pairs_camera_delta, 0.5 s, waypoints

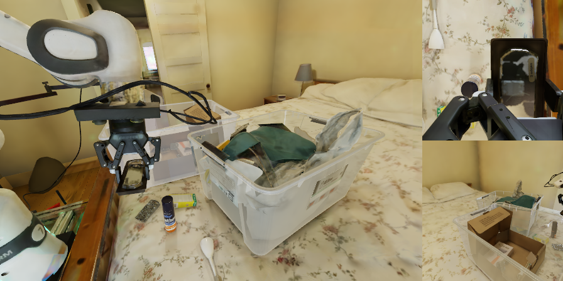R -187 91 414, 3 98 19, -96 8 -26, 60. Camera 431, -8 -89 -45

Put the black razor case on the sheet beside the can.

position x=+9 y=+168 z=+27 rotation rx=+1.6 ry=+0.9 rz=-2.6 grip=-40
